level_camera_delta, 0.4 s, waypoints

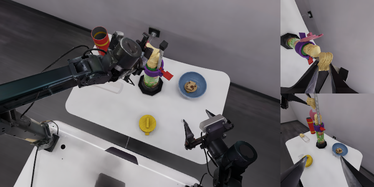R 196 670 122, -37 34 86, 92 0 39, 87. L 28 565 315, 54 58 61, 38 -81 44, 26. Camera 912, 0 95 30, 100 0 0

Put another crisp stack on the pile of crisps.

R500500500500500500501 L511511511501500499498
